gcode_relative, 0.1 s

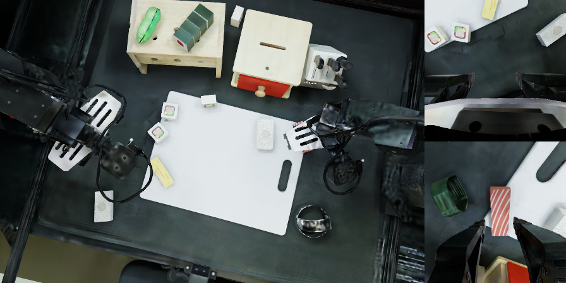R 48 -179 38, 1 0 -100, -51 86 -1, 35. L -62 258 122, -1 1 -100, -91 42 1, 63. Camera -106 13 721, 13 3 -99, 21 -98 0

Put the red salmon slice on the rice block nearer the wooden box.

T1 G91 G1 X0.0 Y-0.1 Z-3.7 A0.0 B0.0 C0.0 S33.8
